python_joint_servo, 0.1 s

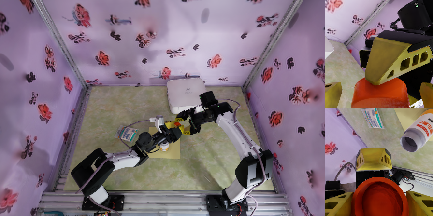R joints 17 98 90 -62 -53 59, 311 -67 236, -4 82 -57, -54 -50 -68, 53. L joints -46 97 42 64 10 -47, 312 -62 242, 55 -82 14, -64 -31 71, 80. Camera -83 17 985, 55 0 -83, 0 -100 0
right.servo_j([0.303, 1.708, 1.572, -1.085, -0.920, 1.028])
right.gripper.move(0.053)
left.servo_j([-0.797, 1.690, 0.733, 1.113, 0.174, -0.819])
left.gripper.move(0.080)

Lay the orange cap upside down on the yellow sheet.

right.servo_j([0.305, 1.699, 1.573, -1.085, -0.917, 1.027])
right.gripper.move(0.038)
left.servo_j([-0.796, 1.677, 0.719, 1.114, 0.173, -0.820])
left.gripper.move(0.081)
